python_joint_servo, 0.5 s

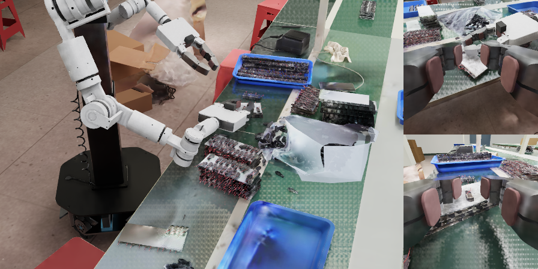R joints 110 -67 -82 -43 102 74 -109, 618 -268 55, 58 78 -23, 80 -60 -3, 43. L joints -81 -102 160 -113 28 59 -13, 491 -156 171, 58 -67 -46, -77 -64 -4, 44. Torso joints 330. Base. Camera 201 -2036 1131, 11 82 -56, 99 -13 0
right.servo_j([1.925, -1.168, -1.435, -0.750, 1.774, 1.285, -1.896])
right.gripper.move(0.043)
left.servo_j([-1.414, -1.773, 2.794, -1.980, 0.490, 1.038, -0.225])
left.gripper.move(0.044)
torso.move(0.330)
base.move(0.000, 0.000, 0.000)

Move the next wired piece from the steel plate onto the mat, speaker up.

right.servo_j([1.932, -1.174, -1.436, -0.731, 1.773, 1.284, -1.911])
left.gripper.move(0.047)
